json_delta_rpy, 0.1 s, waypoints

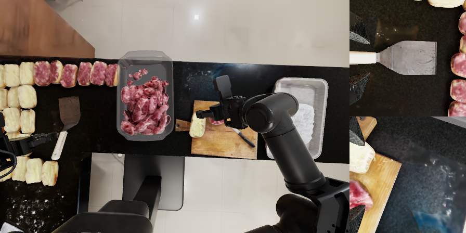R 418 -331 88, 15 18 -97, 34 -93 -12, 95. L 273 360 142, 24 4 -97, 17 -99 0, 51. Camera 336 -182 803, 5 1 -100, 4 -100 0

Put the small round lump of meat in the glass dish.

{"right": {"position": {"x": -29.8, "y": -50.9, "z": -9.7}, "rotation": {"roll": -6.1, "pitch": -0.9, "yaw": 4.3}}, "left": {"position": {"x": -0.6, "y": -0.5, "z": -1.1}, "grip": 0.55}}
